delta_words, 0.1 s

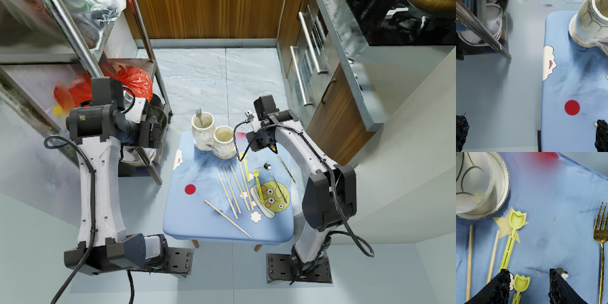R 121 735 490, -13 93 33, 92 -1 40, 30. L -233 565 395, 3 87 48, 100 1 -7, 94. Camera 869, 2 85 52, 100 -2 0

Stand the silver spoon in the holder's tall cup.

R right 38 down 30 near 38 tipnear 14 ccw 1 tipright 5 close 1 L right 0
